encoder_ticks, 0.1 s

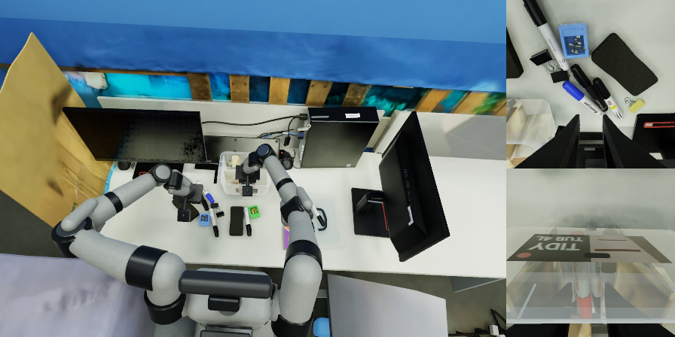R joints -50 -1 -36 -47 -76 -65 -63, 529 -6 75, 6 2 -100, -5 100 2, 27. L joints -65 68 -68 -113 -46 -47 -54, 379 198 175, 14 -1 -99, 1 100 -1, 19. Camera -107 -45 1202, 53 1 -85, 5 -100 2
1477,2035,1636,1518,1187,1308,1333,27,1306,2825,1271,759,1526,1517,1431,19

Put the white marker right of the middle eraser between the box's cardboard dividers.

1422,2079,1589,1476,1322,1315,1263,27,1306,2825,1271,759,1526,1517,1431,19
